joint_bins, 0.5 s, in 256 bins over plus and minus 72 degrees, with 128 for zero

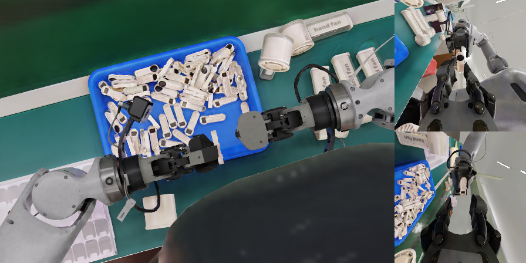R joints -6 -25 -30 -108 -128 36 -29, 288 -61 238, 0 100 -9, -16 9 98, 44. L joints 72 -48 -44 -101 -33 -23 -47, 272 -5 236, 0 -100 5, -15 5 99, 14. Camera 183 42 1022, 16 -4 -99, -26 -96 0

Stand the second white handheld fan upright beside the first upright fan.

144 144 128 120 121 89 119 96 128 128 128 128 128 128 128 0
